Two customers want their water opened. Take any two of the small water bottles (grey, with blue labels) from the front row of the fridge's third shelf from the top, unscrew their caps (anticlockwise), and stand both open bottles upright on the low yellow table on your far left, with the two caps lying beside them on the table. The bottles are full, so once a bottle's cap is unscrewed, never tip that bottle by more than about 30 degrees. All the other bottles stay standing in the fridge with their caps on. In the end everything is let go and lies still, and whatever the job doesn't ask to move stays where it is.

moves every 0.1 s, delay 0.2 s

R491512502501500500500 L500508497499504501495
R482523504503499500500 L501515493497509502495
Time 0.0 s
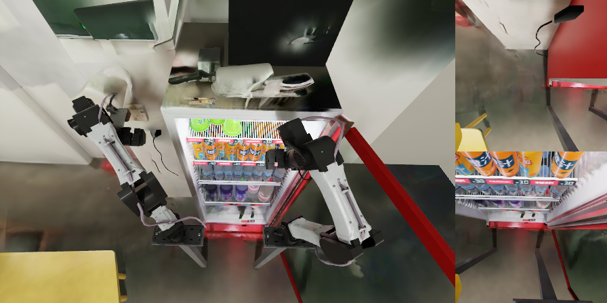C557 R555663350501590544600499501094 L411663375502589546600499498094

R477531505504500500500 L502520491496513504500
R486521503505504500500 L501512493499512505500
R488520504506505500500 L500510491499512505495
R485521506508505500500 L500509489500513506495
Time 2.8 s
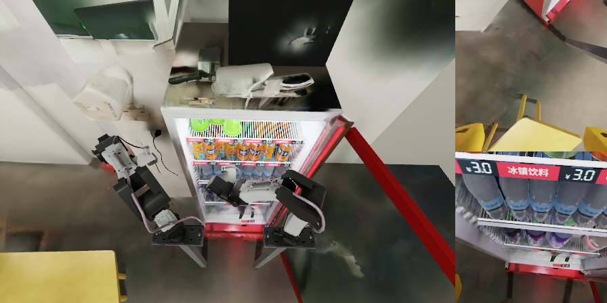C557 R505729361494573568600500508094 L414706357511599511565502424064

R486532508512504498500 L500515489498515506500
R493525505510504497500 L500510491499513505500
R492524506511504498500 L500510491499513505495
R486523510514504500500 L499511492499514505495
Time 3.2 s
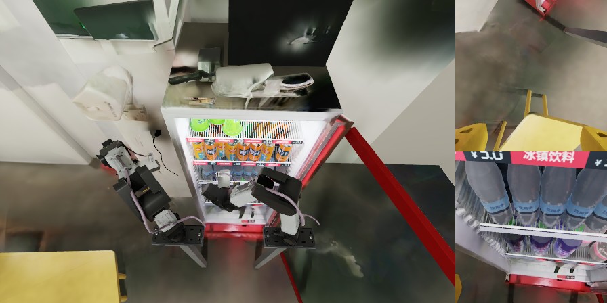C557 R499740363495568573600499508094 L414712354509599507556501417060

R484530510515504499500 L500515490497515505500
R487521509513504499500 L500511492498512504500
R484518510514504500500 L500512492498513504495
R481519512516504501500 L500514492498514505495
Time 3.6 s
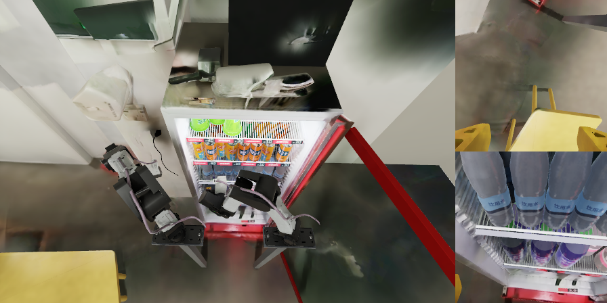C557 R496752364496561579600498507094 L414718351506600503545500411056

R479527512516504499500 L500517490497516505500
R488521508513503497500 L501512492497513504500
R487519510514504498491 L500505495498509503500
R482520513516504499491 L499500499500505502500
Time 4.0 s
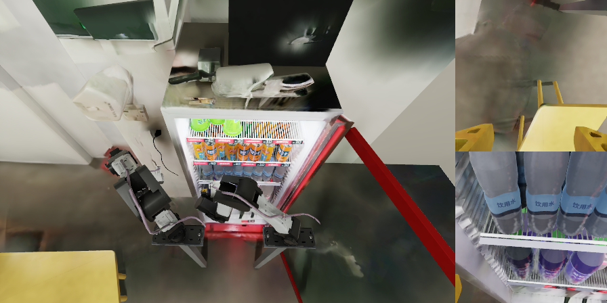C557 R490762366496551586600499506094 L414724349503600499534498406051

R480526513516504499495 L499499500500503502500
R489522509513504496500
R491516510512504496477
R489510512512504498477
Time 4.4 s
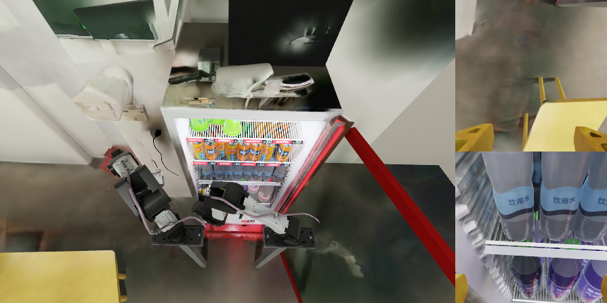C557 R484771370496540591600500504086 L414724348502600498530497405051

R490510512511504498489
R495510510509504497500
R497508509508504497500
R498506508507504497500 L500498501
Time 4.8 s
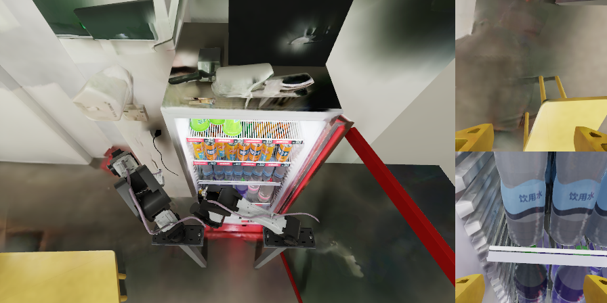C557 R480777372497532595600500503063 L414725348501600497529497404051

R498505507506504498500
R498504506506504498500
R499504506506504499500
R499505507505504499500
